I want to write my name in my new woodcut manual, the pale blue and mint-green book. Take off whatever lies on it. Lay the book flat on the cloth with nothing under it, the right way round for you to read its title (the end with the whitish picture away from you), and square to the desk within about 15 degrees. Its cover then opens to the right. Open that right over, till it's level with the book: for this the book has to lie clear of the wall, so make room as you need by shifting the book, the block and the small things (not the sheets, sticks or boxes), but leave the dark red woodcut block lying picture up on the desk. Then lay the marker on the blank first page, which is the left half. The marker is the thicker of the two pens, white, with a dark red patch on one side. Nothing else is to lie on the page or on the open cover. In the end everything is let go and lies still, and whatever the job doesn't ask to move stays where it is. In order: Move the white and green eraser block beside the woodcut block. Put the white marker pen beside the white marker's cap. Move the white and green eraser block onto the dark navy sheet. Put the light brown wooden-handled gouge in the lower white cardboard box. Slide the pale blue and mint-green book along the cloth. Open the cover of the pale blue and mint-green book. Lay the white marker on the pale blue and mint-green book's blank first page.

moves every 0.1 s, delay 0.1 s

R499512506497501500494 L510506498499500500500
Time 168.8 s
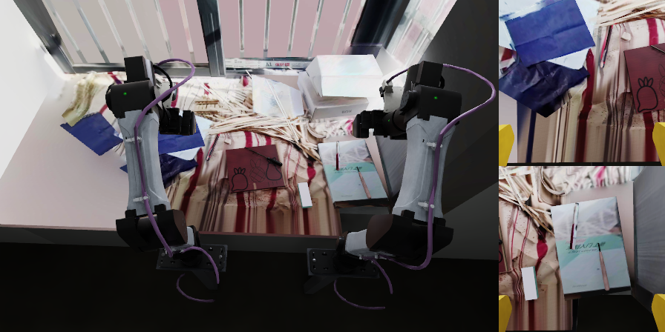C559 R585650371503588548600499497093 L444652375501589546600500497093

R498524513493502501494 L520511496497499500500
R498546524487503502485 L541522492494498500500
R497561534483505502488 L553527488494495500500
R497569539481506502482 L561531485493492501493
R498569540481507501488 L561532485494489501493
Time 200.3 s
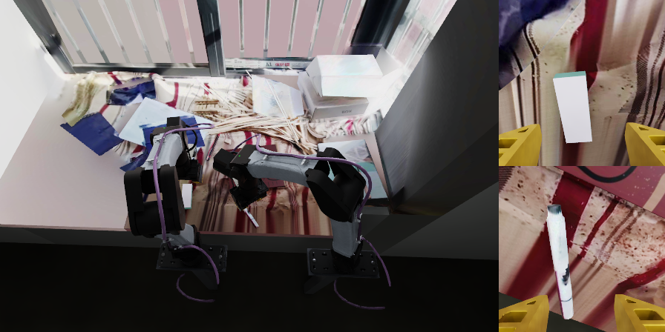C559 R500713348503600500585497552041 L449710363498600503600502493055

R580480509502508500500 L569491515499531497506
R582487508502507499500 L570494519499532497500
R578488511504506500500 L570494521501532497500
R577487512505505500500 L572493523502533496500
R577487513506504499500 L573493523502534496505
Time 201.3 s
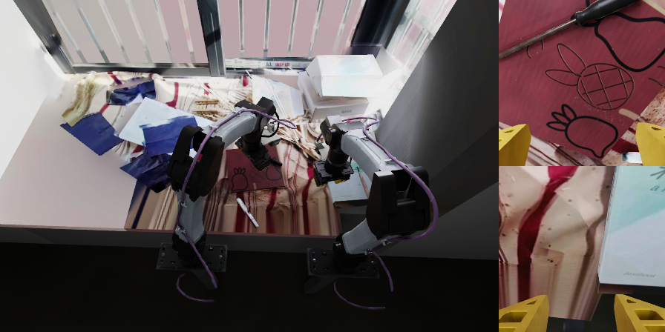C559 R567706360505600497598496519041 L505709383505600505557501418070

R569493515506500496500 L567497513499536498500
R562495519506499495500 L562500509498536499500
R546504517507496495500 L543510501497526500500
R536510518508495495500 L527519496496518501500
R527514517509495495500 L511525490496510501500
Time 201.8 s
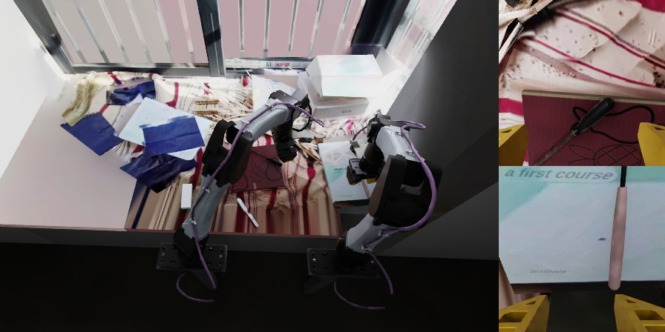C559 R592708362505600495599496511041 L529711393510599506521503402073

R524519514508495495500 L508526493497506500500
R516514511507496496500 L508518494498503499500
R511506512507497496500 L509512495499502498500
R507498513508497495500 L510507496499502498500
R506496512507498495500 L509505495
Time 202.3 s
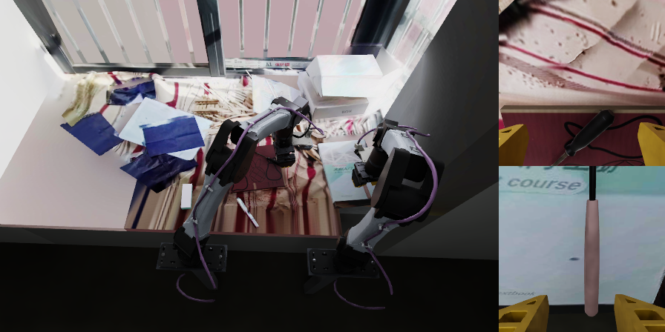C559 R597714363505600496599495514041 L529717392508600503516502401073

R505496510506499496500 L509504495
R505496509506499496500 L509504494
R505496509506499496500 L508504494
R504496509506499496500 L508504494498502499500
R505496509506499496500 L508504494498502499500
R505496508506499496500 L508504494498502499500
R504496508506499496500 L508504494
R504496508506499496500 L508504494
R504496508506499496500 L507503495
R504496508506499496500 L506501497
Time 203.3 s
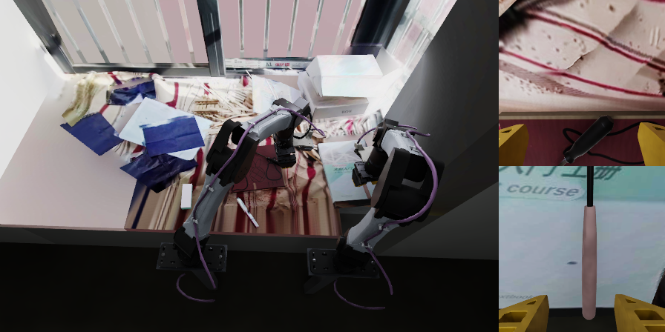C559 R597714364506600497599495514041 L530718391508600502515501401073

R504496508506499496500 L504499499
R504496508506499496500 L502498501
R504496508506499496500 L502498501
R504495508505499496500 L502498501
R503493507505499497500 L502497501
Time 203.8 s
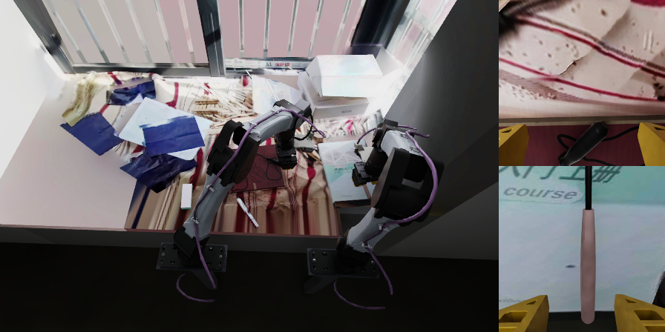C559 R598715364507600499599494515041 L531719390509600501514500401073

R502493505504500498500 L502497501
R501493504503500498500 L502498501
R501494503503500498500 L502497501
R501494503503500499500 L502498501
R500494503 L502498501
R500494503 L502497501
R500494503 L502498501
R500497503502500501494 L502498501
R501500502502500502494 L502497501
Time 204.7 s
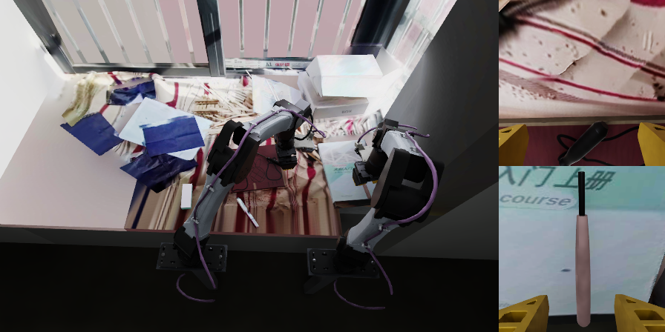C559 R598715365508600500599492515040 L531719390509600501514500401073

R501501502502500503500 L502498501
R500504502502500504500 L502498501
R499507502501499506500 L502498501
R497508502501499506500 L502498501
R496510502501500506500 L502498501
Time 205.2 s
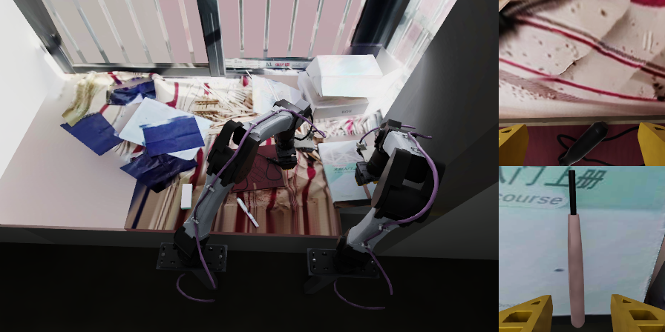C559 R600715365507600501599493515036 L531719390509600501514500401073

R496511502501500505500 L502497501
R496511502501500504500 L502498502
R496512502500500504500 L501498502
R496512502500500504500 L501498502
R496511503501500504500 L501498502
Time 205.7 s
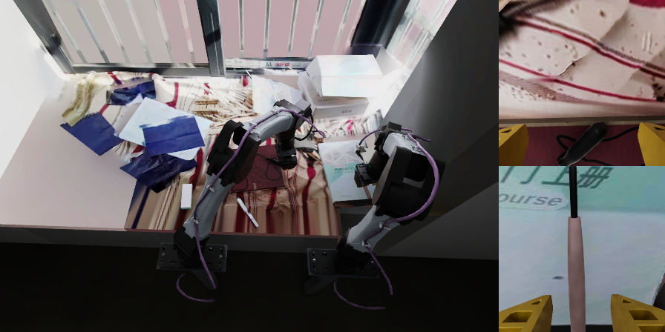C559 R600718365505600501599495515036 L531719390509600501514500401073

R496511502501500504500 L501498502
R496511502501500504500 L501498502
R497511502501501504500 L501498502
R496512502501501504500 L501498502
R496512502501501504500 L501498501
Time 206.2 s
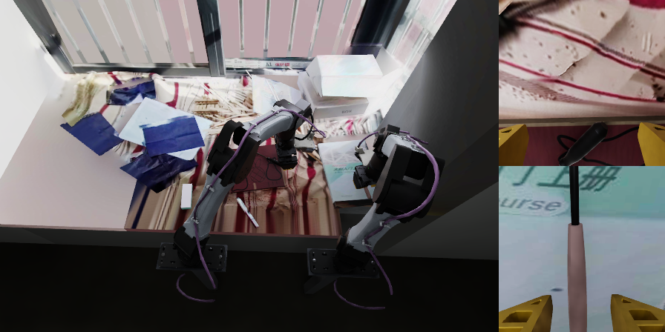C559 R600721365505600501599495516036 L531719390509600501514500401073

R500500500500500500500
hold
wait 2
R500500502501500500494
R500500501501500500494
R500500501501500500489
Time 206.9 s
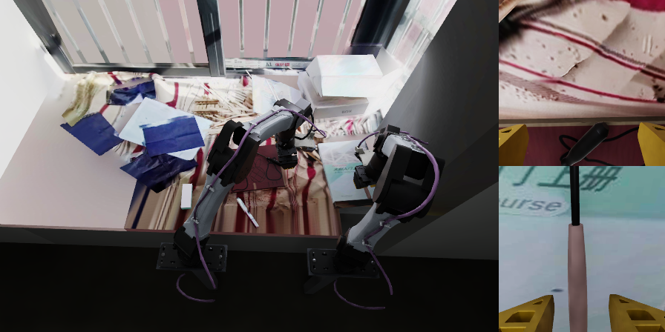C559 R600721365504600501599496516032 L531718391509600502514500401073

R499500501500500500489
R500500501500500500489
R500500501500500500489
R500500501500500500490
R500500501500500500492
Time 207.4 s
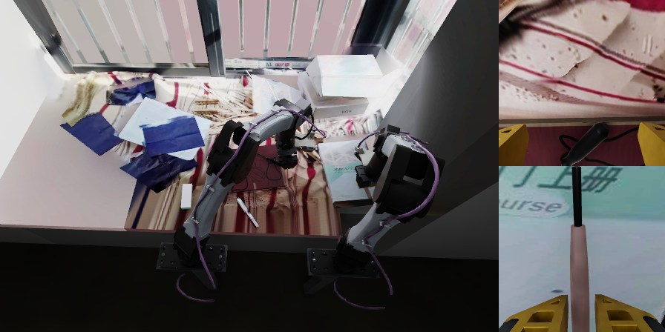C559 R600721365504600501599496516013 L532718391510600502514500401073

R500500501500500500494
R500500501500500500495
R500500501500500500495
R500500501500500500504
hold
hold
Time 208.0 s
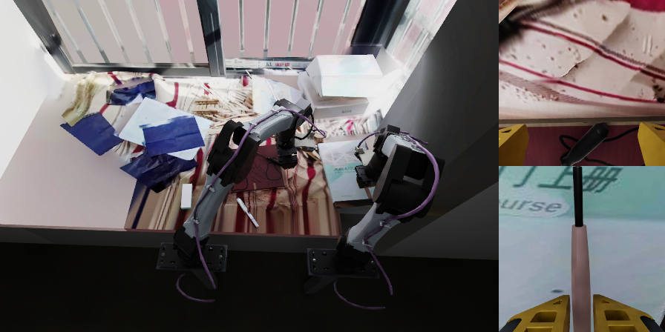C559 R600721365504600501599496516011 L532718391510600502514500401073

hold
R499487501 L502510497
R498474501 L504519494500499500500
R497462505 L505524494
R496454508501499500500 L503528493
R494461527501487499500 L501526496
R491471545500475499500 L500525499
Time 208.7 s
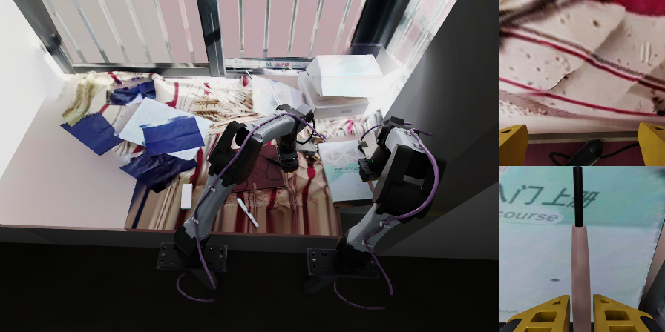C559 R601713369505600503598495517011 L533723389509600501513500401073

R491484563499465498500 L499518500
R492497570497460498500 L499514499
R496504571498458497500 L490510496500500500500
R500504572500456496500 L481508492499503501500
R504505573502454495500 L473505490499505501500
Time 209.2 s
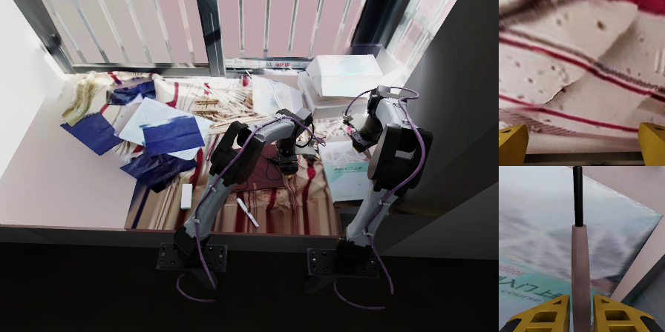C559 R597708399506599510582489555011 L533727389510599502513501401073

R506508573502452494500 L467505487499508502500
R505512566502453494500 L463505487499510502500
R503515559502455495500 L462505488499511503500
R498524537498467498500 L469504491500509504500
R496532520496479500500 L475504494500506504500
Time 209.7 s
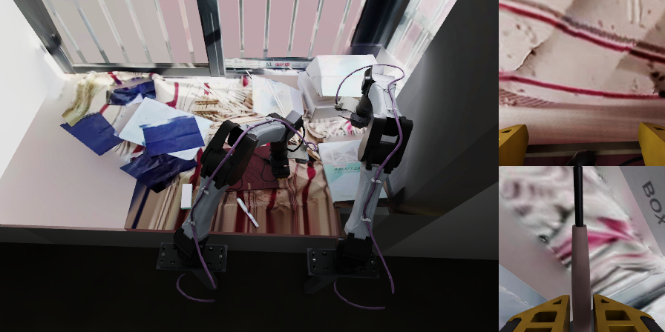C559 R601713430508597522542476588011 L527727385514599501505500400073

R491534503493488503500 L480504495500503504500
R490532499494493504500 L481504496499502505500
R491524500497495504500 L488497495499501505500
R491519502499497503500 L496490495499501505500
R491514502500497503500 L496471494499501505500
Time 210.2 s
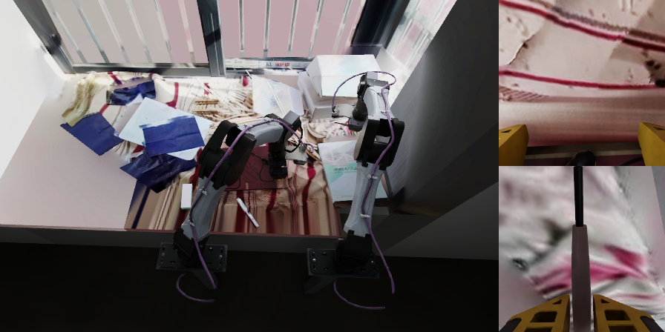C559 R601724432507598517531482593011 L526727384514599501502500400073

R491513502499498503500 L495452495500501505500
R491511501499498503519 L490455488495490501500
R491509502500498503519 L483461480490478497500
R491507502500498503513 L478468472485468493494
R491507502500498503500 L478473469482461490494
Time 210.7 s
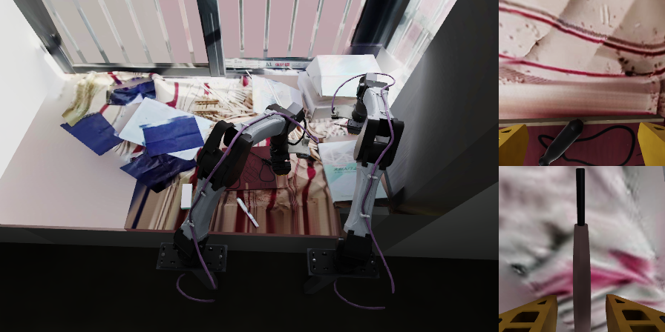C559 R601725432507598517530482594029 L526716382515599497510495401072

R490492500500498503500 L478478468480458488490
R490476498501498503500 L481480469480456487494
R487465494501504503500 L486481471482456485492
R483455489501510504500 L491479475483456484494
R481455486501524506512 L493479478484455483492
